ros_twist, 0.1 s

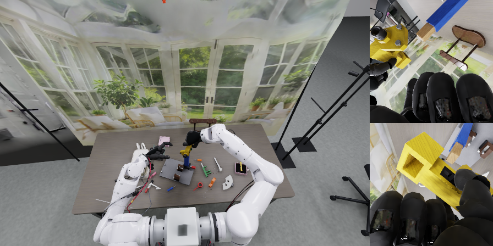R 477 -63 358, -4 8 -100, -49 -87 -6, 22, tips -16 -132 206, -5 -158 197, -10 -118 108, 4 -116 106, 15 -113 97. L 440 73 329, -20 -96 -19, 98 -18 -8, 73, tips -46 115 200, -27 198 196, -8 128 111, 4 125 96, 20 119 86. Camera -103 -8 1268, 65 -3 -76, -5 -100 -1

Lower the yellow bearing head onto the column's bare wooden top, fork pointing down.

right_twist: {linear: {x: -0.076, y: 0.098, z: -0.074}, angular: {x: -0.25, y: -0.08, z: 0.31}}
right_gripper: {position: 0.000}
right_thumb: {thumb_x: 0.000, thumb_y: 0.000, thumb_z: 0.000}
right_index: {index_x: 0.000, index_y: 0.000, index_z: 0.000}
right_middle: {middle_x: 0.000, middle_y: 0.000, middle_z: 0.000}
right_ring: {ring_x: 0.000, ring_y: 0.000, ring_z: 0.000}
right_little: {little_x: 0.000, little_y: 0.000, little_z: 0.000}
left_twist: {linear: {x: 0.000, y: 0.000, z: 0.000}, angular: {x: 0.00, y: 0.00, z: 0.00}}
left_gripper: {position: 0.075}
left_thumb: {thumb_x: 0.000, thumb_y: 0.000, thumb_z: 0.000}
left_index: {index_x: 0.000, index_y: 0.000, index_z: 0.000}
left_middle: {middle_x: 0.000, middle_y: 0.000, middle_z: 0.000}
left_ring: {ring_x: 0.000, ring_y: 0.000, ring_z: 0.000}
left_little: {little_x: 0.000, little_y: 0.000, little_z: 0.000}
